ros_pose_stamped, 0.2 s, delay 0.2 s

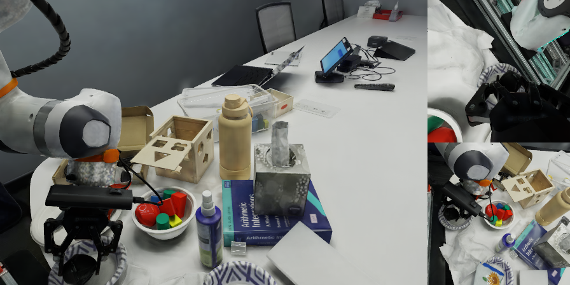R 166 89 57, -51 -22 -83, -75 59 31, 61. Camera 69 -349 558, 65 55 -53, 63 -78 -4
pose: {position: {x: 0.1660, y: 0.0893, z: 0.0565}, orientation: {x: 0.454, y: -0.842, z: -0.026, w: 0.289}}
gripper: {position: 0.0614}

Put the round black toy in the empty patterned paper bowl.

pose: {position: {x: 0.1626, y: 0.0800, z: 0.0398}, orientation: {x: 0.457, y: -0.845, z: -0.021, w: 0.278}}
gripper: {position: 0.0214}
